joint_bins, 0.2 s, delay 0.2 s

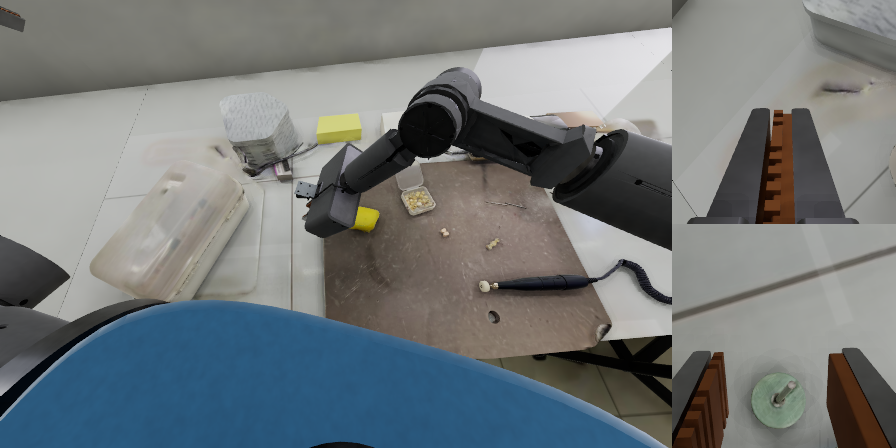R joints 13 107 -54 105 58 -24, 340 145 72, -1 56 -83, 100 2 0, 23. L joints -81 14 -109 -107 114 -6, 372 480 365, 65 0 -76, -40 -85 -33, 0. Base. Head 15 66. Camera 147 17 486, 39 15 -91, 24 -97 -6

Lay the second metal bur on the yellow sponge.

137 129 131 137 132 127 53 128 128 128 128 128 128 0 128 128 128 128 128
